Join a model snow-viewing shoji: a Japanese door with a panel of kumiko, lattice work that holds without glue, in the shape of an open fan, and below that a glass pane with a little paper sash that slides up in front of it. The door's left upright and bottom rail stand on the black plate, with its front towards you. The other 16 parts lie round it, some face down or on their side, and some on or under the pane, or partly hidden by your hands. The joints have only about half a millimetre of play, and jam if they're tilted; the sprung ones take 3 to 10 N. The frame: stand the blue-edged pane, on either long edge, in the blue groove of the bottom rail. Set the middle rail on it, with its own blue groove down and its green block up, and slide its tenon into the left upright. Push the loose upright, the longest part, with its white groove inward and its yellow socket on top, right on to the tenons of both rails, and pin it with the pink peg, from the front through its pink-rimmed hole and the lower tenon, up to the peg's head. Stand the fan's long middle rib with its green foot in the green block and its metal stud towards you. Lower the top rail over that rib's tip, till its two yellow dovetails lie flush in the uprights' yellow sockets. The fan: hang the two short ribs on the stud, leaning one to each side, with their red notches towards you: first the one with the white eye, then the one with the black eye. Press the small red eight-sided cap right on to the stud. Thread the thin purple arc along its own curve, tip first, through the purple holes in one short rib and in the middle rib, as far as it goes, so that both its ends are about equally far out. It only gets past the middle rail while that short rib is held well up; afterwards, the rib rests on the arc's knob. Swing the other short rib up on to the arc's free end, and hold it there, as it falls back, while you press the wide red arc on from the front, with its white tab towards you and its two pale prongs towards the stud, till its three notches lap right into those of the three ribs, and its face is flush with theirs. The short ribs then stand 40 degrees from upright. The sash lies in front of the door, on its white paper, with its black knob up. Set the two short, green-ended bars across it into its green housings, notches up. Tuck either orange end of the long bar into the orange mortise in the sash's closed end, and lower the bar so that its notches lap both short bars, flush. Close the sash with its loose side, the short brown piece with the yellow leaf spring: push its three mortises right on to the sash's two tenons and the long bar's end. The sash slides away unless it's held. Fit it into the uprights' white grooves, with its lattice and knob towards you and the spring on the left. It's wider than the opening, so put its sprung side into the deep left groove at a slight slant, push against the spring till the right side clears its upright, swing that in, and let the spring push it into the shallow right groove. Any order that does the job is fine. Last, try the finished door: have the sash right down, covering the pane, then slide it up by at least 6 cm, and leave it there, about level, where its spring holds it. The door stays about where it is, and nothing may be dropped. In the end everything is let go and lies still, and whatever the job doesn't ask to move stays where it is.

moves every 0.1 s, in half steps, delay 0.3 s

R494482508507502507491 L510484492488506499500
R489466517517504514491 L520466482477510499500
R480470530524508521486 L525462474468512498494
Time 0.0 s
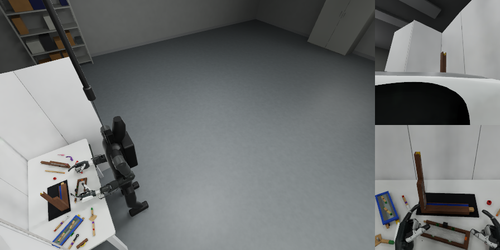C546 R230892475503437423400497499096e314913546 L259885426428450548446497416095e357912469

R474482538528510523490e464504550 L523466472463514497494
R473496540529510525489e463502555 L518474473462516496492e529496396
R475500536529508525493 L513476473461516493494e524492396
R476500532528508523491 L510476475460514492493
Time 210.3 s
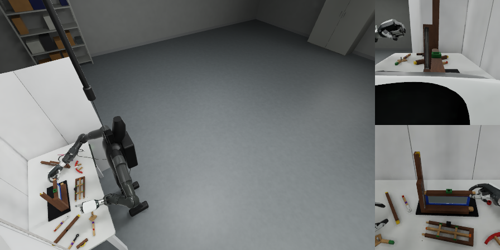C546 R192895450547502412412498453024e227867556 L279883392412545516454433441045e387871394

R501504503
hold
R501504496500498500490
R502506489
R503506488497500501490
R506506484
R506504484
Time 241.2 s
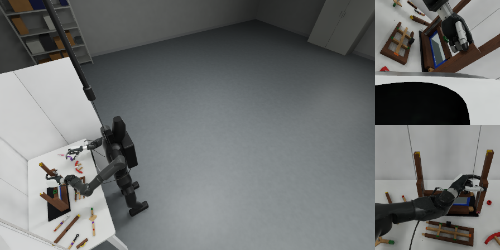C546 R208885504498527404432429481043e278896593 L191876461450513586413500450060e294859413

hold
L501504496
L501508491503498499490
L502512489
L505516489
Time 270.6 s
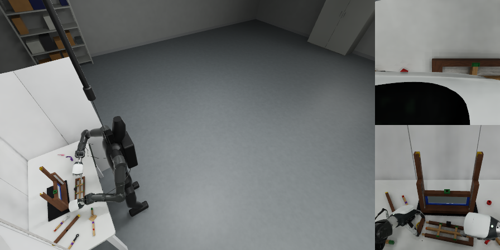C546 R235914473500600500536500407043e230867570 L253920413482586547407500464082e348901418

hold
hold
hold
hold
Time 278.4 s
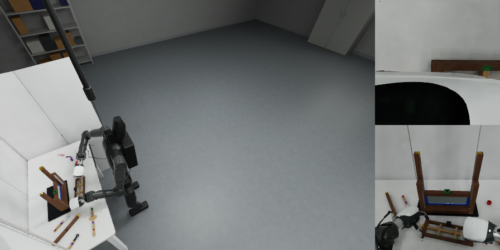C546 R234922473499600499535500406019e230869568 L251922418481587545407498464082e342907432

hold
hold
L500502500500500500511
L499504502500500500511
L500504500500498500507
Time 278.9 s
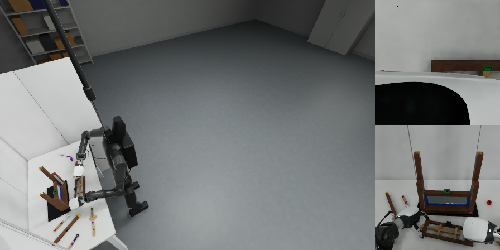C546 R234923473499600499535500406019e230869568 L251922418481587546407499464083e342907432

L501504496
L503492488
L507480483
L510462471
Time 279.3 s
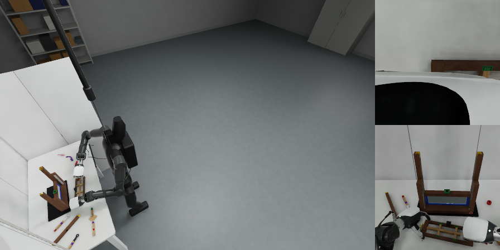C546 R234923473499600499535500406019e230869568 L250922419481587546406499465088e342907432

L511446462
L506456463495496504500
L500478471493494503500
L500492483
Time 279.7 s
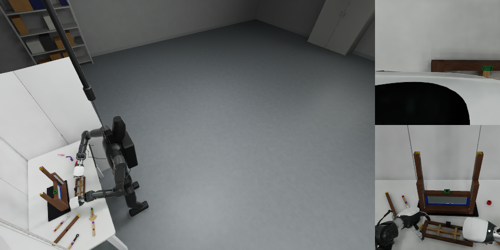C546 R234923473500600499535499407019e230869568 L252918419484586549406501467089e341906431

L502496487
L502496487
L502496487
L501498488
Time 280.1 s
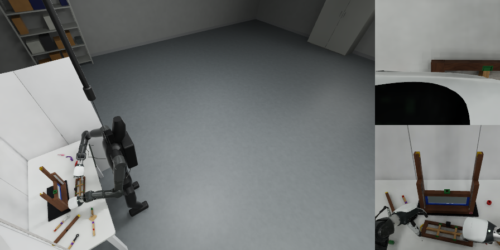C546 R234923473500600499535499407019e230869568 L252915417482586547406499466089e341905428

L500498493
L501500496
hold
hold
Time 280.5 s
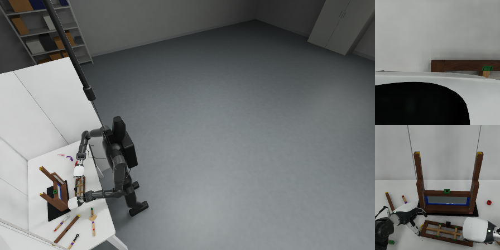C546 R234923473500600499535499406019e230869568 L252915416482587546406499465089e341905428

hold
R497484501 L506478484501498510491
R497470501 L511456469499494519491
R494442508502502501490 L516456462497492527485
R493420514499504502490 L517468471497492527489
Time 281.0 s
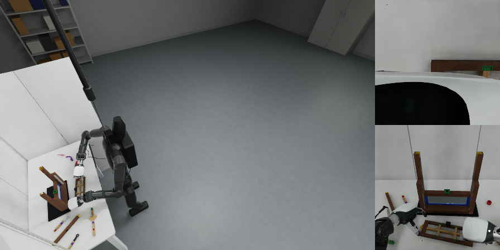C546 R235922473500600500535500406019e230868569 L252914415480586547407498464089e342905428

R491426506 L516488484498494518500
R496434517495502504490 L516492487499494516492
R503444538501504503490 L515486488499494519491
R505448549502506504490 L517486485498492521500
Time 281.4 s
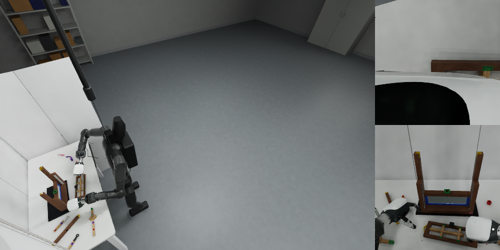C546 R234916478501600506532505406019e229864572 L254906408463582543411481458075e346906429

R507446551501506506490 L521486487498492521493
R513448552501504506490 L524484490500492522492
R516450552501502506490 L524484490501492520500
R516450552502502508490 L527484489499490519493
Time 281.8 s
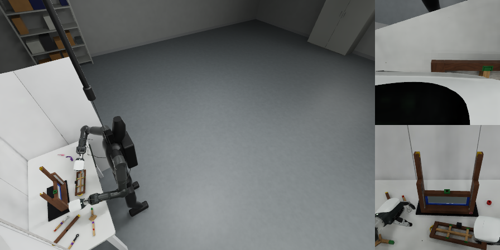C546 R236910489500599512528512405019e229857579 L257902404449577538417468454063e351908432

R517448553503500514490 L528482487498490521493
R518450548503500514490 L528480490498492521500
R496456545503506514490 L533480486500490522500
R473462547505512518490 L539474485499488523500
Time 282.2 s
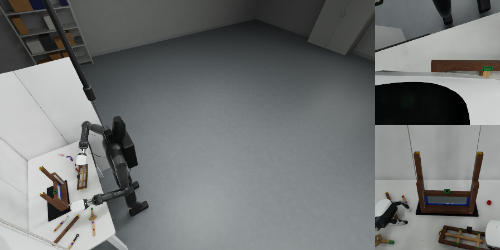C546 R239905502496598519525519405019e232850588 L261897400436569533426456449053e356910436

R467468535504512515490 L534482489499490519500
R463470530503514514490 L537480491498490518500e542500516
R454468532502518516490 L542472487497488522500e548498515
R456470526502516516490e516486523 L542478487496490517500
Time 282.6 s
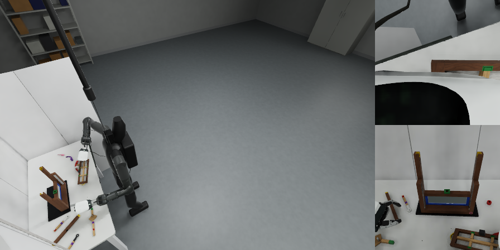C546 R236901514490596528516529406019e235843595 L267892396424560526437445445053e361911441

R453464524500516517490e515490520 L541482486497492515500
R447458525498518521490 L541474489496492517500
R456462519498514518490 L534480492497492512500
R453454512494516520490 L517492500500498507500e531494497
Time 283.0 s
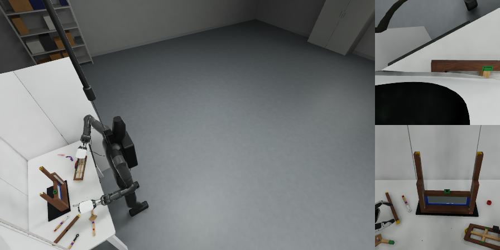C546 R229898522487593535501535406019e237839598 L274886394415549520450436442053e367911444

R447446507489518524490 L505498503e529492486
R456454501489512519490 L503506502
R462452489485512519490e507512507 L504504498
R456444480478516522490e503524502 L503502499
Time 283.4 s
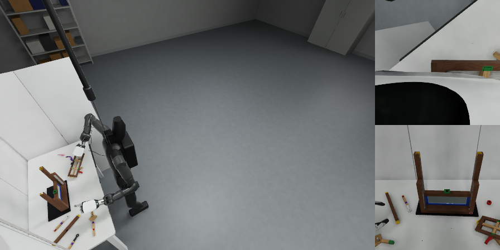C546 R219893528482591538484535408019e239838601 L278882393411543517456432442053e371910445

R455438467470516523490
R461440462467514521490 Le518494488
R468444454465510520490 Le519492486
R474446449463508519490e498562484
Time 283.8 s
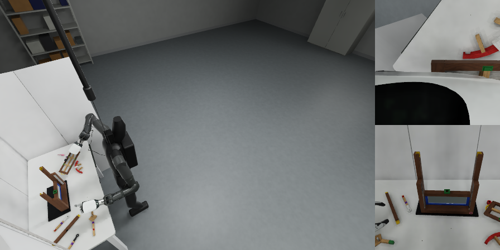C546 R211886527475591532470524408019e240840602 L278883393412544517455432442052e373909443

R479448445461506515490e498578477
R483450443458508513490
R483456447461510512490
R483460450461510508490
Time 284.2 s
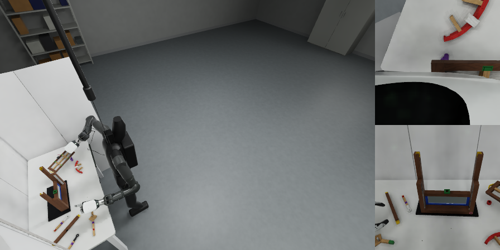C546 R206878520468594515460502408019e239848599 L279883393412544516455432442052e374909442

R465482462467516499490e503582456 Le512494489
R446500476471522493490e507582454 Le513494487
R440522486479526488490
R442530490482524488490
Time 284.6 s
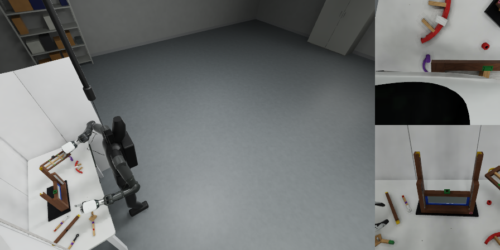C546 R202875513467594499452482414019e239861593 L278883393411543517456432441052e375909442

R459516489487516494490
R462516491489514495490e515558457
R459526489488518492490e520570446
R461530490488518489490
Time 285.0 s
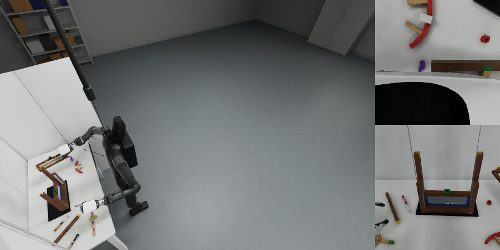C546 R192885512478597497436483425019e241874585 L279883393412544517455432441052e376908440

R466540496492518490490
R468542498494516491490e520548453
R468542493496516492490e524554446 Le510496492
R475548495497516491490 Le511496491
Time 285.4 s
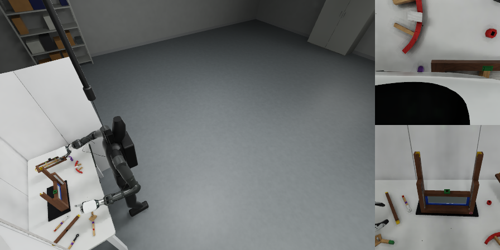C546 R187895512487599497427488433019e244883577 L279883393412544517455432441052e377908440

R478546500498514492490
R480536501498512496490e524536461
R482522498496508499490e526536457
R487516494494506498490
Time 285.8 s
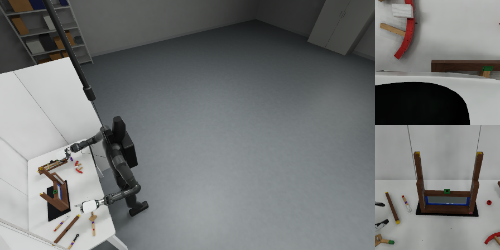C546 R183908513496600500419497441019e248891570 L279883393412544517455432441052e377908439

R486508495496506502490
R485502497497504505490
R486498495495502504490e517520475
R488496497495502504490e519520472
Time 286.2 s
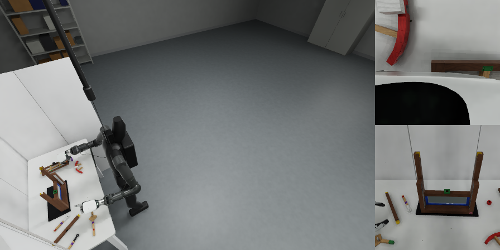C546 R183916514501600502416502445019e252896565 L279883393412544517455432441052e377907439

R489494495494502506490
R486494495496502507490
R485492497497502505490
R485490497497502505490
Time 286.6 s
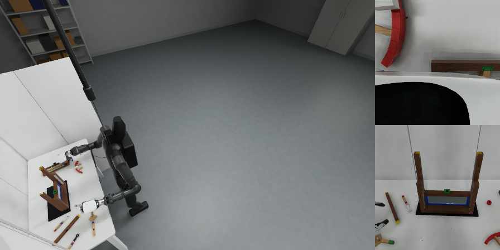C546 R183919514502600502416503446019e254898562 L279883393412544517455432441052e378907439

R488486497496502507490e506506484
R489484495495502504490e506506484
R489482495495502504490
R488482497496500507490
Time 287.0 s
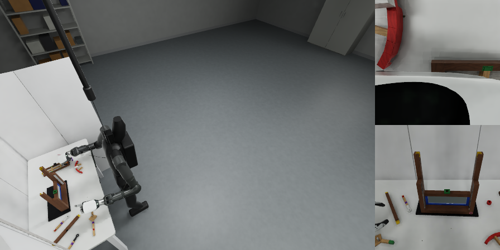C546 R182920514502600503416503447019e255899561 L279883393412544517455432441052e378907439

R489482498497500505490
R491486499
R492488497
R495488497
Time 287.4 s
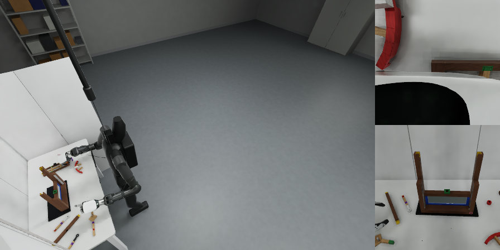C546 R182920514502600502415502447019e256900560 L279883393412544517455432441052e378907439

R495492497
R497496498
hold
hold
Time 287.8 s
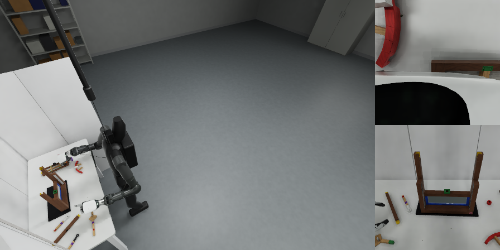C546 R181919514501600501415501447019e255900559 L279883393412544517455432441052e378907439

hold
R500506500497500501490
R500512500496500502490
R502516501
R505522503497500501490
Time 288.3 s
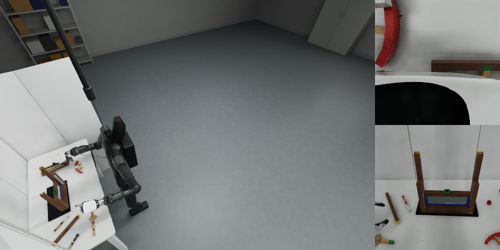C546 R180919513500600500415500447019e256900559 L279883393412544517455432441052e378907439

R504522505
R504520505
R504514505e514510493
R502506501e512508493
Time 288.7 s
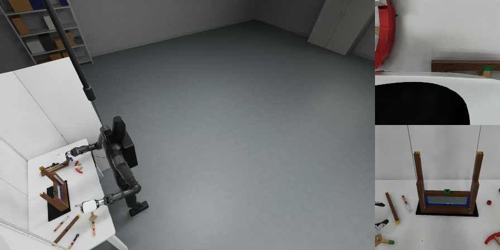C546 R180921513498600498416497446019e257901560 L279883393412544517455432441052e378907439

R503504499
R503504499
R502504501
R503504499
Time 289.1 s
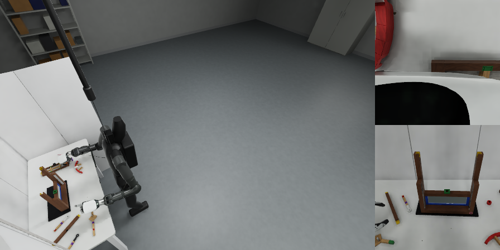C546 R180922514498600498415497447019e259902559 L279883393412544517455432441052e378907439

R502504501
hold
hold
hold
R502502501498500499514
R502500501497500501505
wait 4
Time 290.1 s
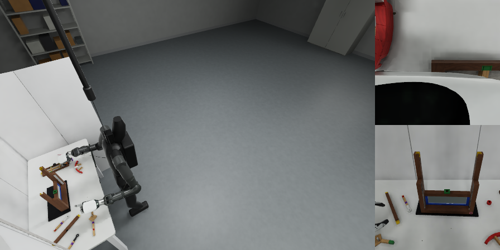C546 R180922514498600497416496447019e259902559 L279883393412544517455432441052e378907439

R501500498501500498518
R504498498503502499518
R504498498503502499511
R502498497500500500505
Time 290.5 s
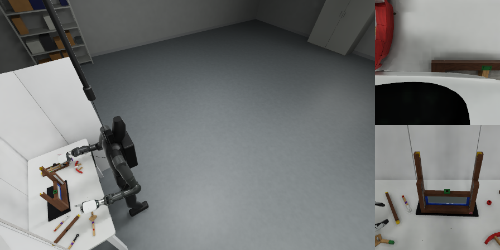C546 R180922513498600497416496447024e259902559 L279883393412544517455432441052e378907439

R501488498
R499478502
R499458502
R496440502
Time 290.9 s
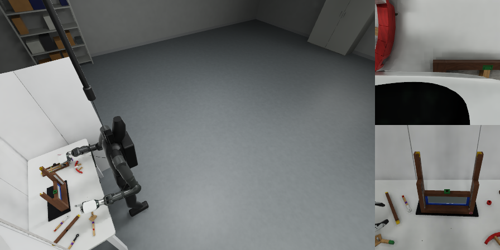C546 R181922514498600497415497447031e259902559 L279883393412544517455432441052e378907439

R496454499
R494478498
hold
hold
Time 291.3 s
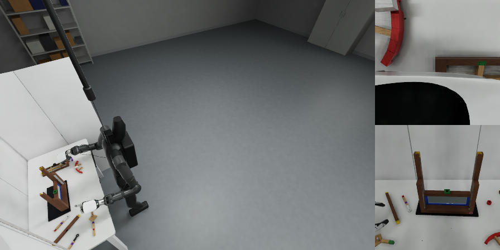C546 R181913514498600497415496447031e256900559 L279883393412544517455432441052e378907439

hold
hold
hold
hold
hold
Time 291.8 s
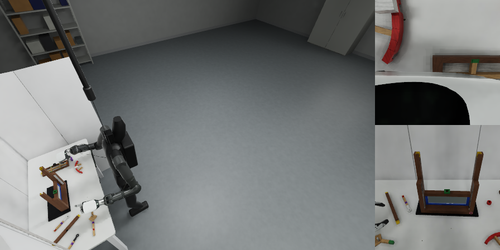C546 R181913513497600497415496447031e255899559 L279883393412544517455432441052e378907439

hold
R482478512506498509500
R464454524509496518500
R446450534511492529500
R439456536514490533500
R444470540516488530500
R449480540517488528500
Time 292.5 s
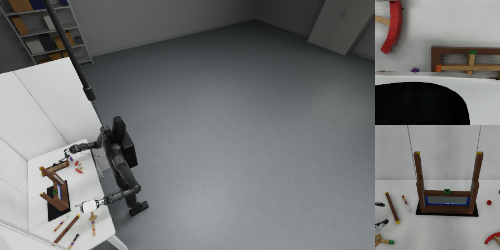C546 R175907517487599501418490444031e253897563 L279883393412544517455432441052e378907439

R454484539517486528500
R458486537518486527500
R463490533519484525500
R467492531520482523500
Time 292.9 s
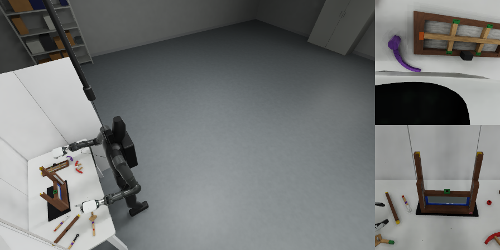C546 R164900523466594508427479435031e252894571 L279883393412544517455432441052e378907439

R473498530520478521500
R475502529521478519500
R483508529522478517500
R488514525520476516500
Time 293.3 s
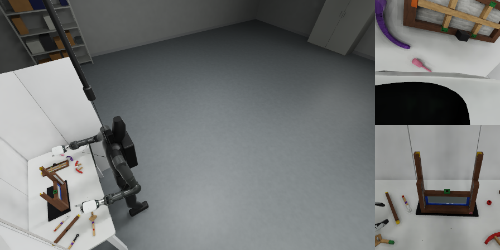C546 R157898528449585512440475424031e252890579 L279883393412544517455432441052e378907439

R494520527520474513500
R497524529522474510500
R503530531523474508500
R508534532522472507500
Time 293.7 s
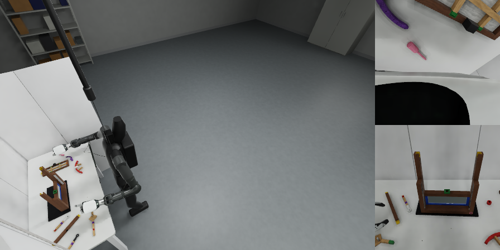C546 R154898532437576513458479412031e252885586 L279883393412544517455432441052e378907439

R511542534519472503500
R513542535518476502500
R510534528513484502500
R508532520510488499500
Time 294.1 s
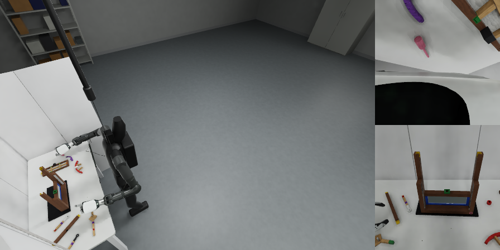C546 R155904537430571509477489403031e252881592 L279883393412544517455432441052e378907439

R504526512507492500500
R503522509504494501500
R504518505504494501500
R503516502504494501500
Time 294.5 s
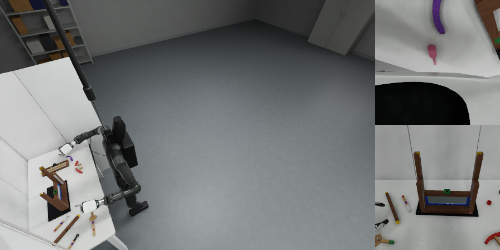C546 R157910541430571507486496401031e252879595 L279883393412544517455432441052e378907439

R503516502504494501500
R502514501502494501500
R502512501
R501508498
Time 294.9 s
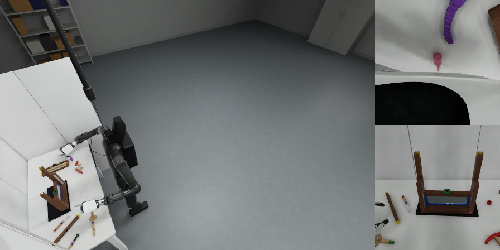C546 R158913543430571507489499401031e252879594 L279883393412544517455432441052e378907439

R502504494
R503500492
R502500494
R502500494
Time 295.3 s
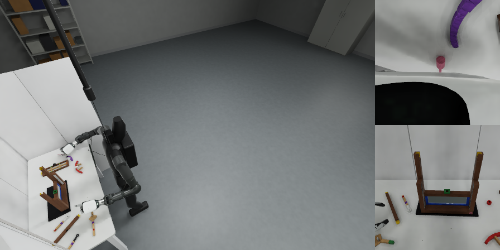C546 R158915544430571506490499401031e252879594 L279883393412544517455432441052e378907439

R502500494
R502500494
R501500496
hold
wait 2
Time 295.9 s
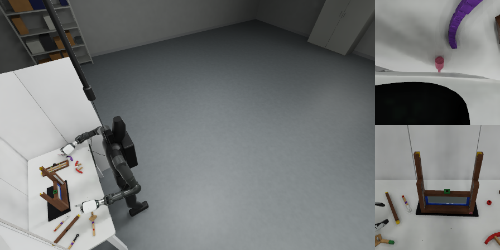C546 R158915543429571506491499400031e252879594 L279883393412544517455432441052e378907439

hold
R497514501502498501500
R493526500
R492532502
R493524500
R494514501
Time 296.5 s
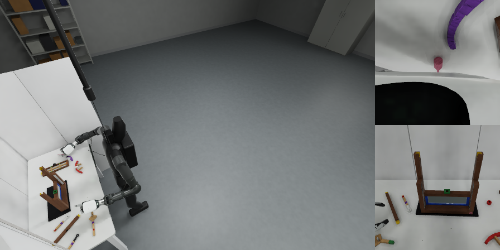C546 R157917543429570505492499400031e251879593 L279883393412544517455432441052e378907439

R496512502
R496512502
R496514502
R493514500501500498491
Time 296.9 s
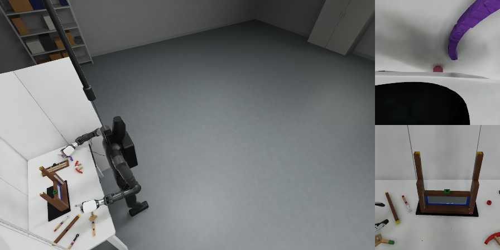C546 R156920543429570505492499400031e250881590 L279883393412544517455432441052e378907439

R488512499501500498491
R491506499
R496502499
hold
